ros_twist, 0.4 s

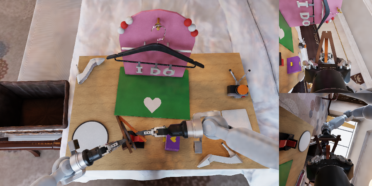R 338 73 294, -18 97 -15, -28 9 96, 14. L 312 114 282, 48 -84 24, -29 10 95, 84. Camera 167 26 1077, 40 8 -91, 14 -99 -2

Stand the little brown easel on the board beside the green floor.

right_twist: {linear: {x: 0.038, y: -0.015, z: 0.013}, angular: {x: -0.14, y: 0.03, z: 0.45}}
right_gripper: {position: 0.000}
left_twist: {linear: {x: 0.004, y: 0.004, z: -0.002}, angular: {x: 0.00, y: 0.00, z: 0.01}}
left_gripper: {position: 0.068}
